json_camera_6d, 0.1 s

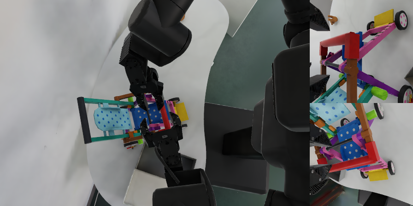R -2 10 693, 17 57 81, 98 -6 -17, 37. L 10 51 715, -17 -50 85, -97 24 -5, 85. Camera 963, 0 -24 -97
{"right": {"position": [-0.002, 0.010, 0.693], "rotation": [0.044, -0.821, 0.569, 0.984, -0.062, -0.166], "gripper": 0.037}, "left": {"position": [0.010, 0.051, 0.715], "rotation": [0.184, 0.832, 0.524, -0.969, 0.244, -0.048], "gripper": 0.085}}

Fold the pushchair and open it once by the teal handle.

{"right": {"position": [-0.014, 0.009, 0.688], "rotation": [0.181, -0.784, 0.594, 0.966, 0.028, -0.257], "gripper": 0.036}, "left": {"position": [0.033, 0.044, 0.716], "rotation": [0.182, 0.835, 0.519, -0.968, 0.244, -0.054], "gripper": 0.044}}
